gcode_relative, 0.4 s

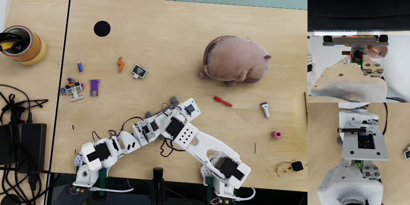R 123 -9 70, 8 8 -99, 82 57 11, 21. L 125 -7 44, 49 -85 -17, 87 50 1, 19. Camera 101 17 669, 12 1 -99, 7 -100 0

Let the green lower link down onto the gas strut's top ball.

T1 G91 G1 X0.0 Y0.0 Z0.0 A0.0 B0.0 C0.0 S18.9
T2 G91 G1 X-2.0 Y12.8 Z10.2 A9.0 B2.7 C0.2 S19.1
